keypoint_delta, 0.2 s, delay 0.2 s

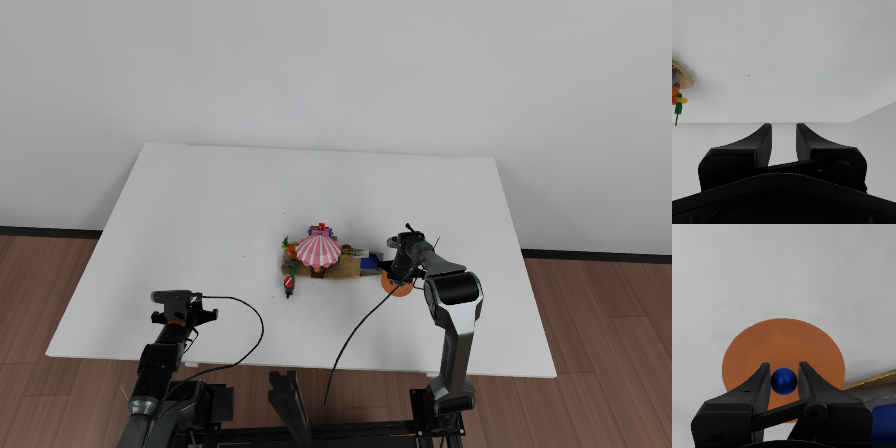R 216 1030 507, 0 100 0, -97 0 24, 22. L -333 878 374, -7 59 80, -100 -2 -7, 20. Camera 1053, 2 82 57, 100 -3 0

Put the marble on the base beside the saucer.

R505444506419500506445480532 L500500500496500500504500500
